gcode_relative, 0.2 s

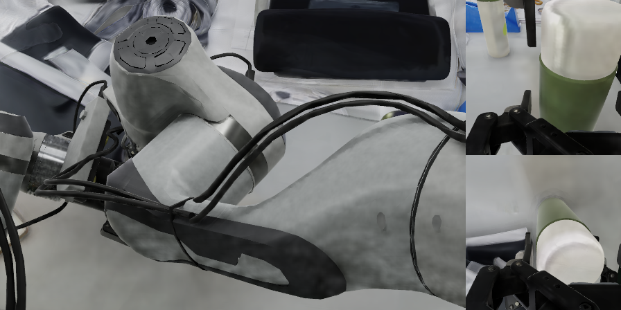R 373 65 189, -3 0 -100, -98 19 3, 87. L 379 66 127, -24 -91 -33, -97 25 2, 88. Camera 73 12 956, 42 -3 -91, -6 -100 0

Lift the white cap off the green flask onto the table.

T1 G91 G1 X0.0 Y0.0 Z0.0 A0.0 B0.0 C0.0 S83.6
T2 G91 G1 X0.1 Y-0.4 Z0.1 A0.0 B0.0 C0.0 S83.6
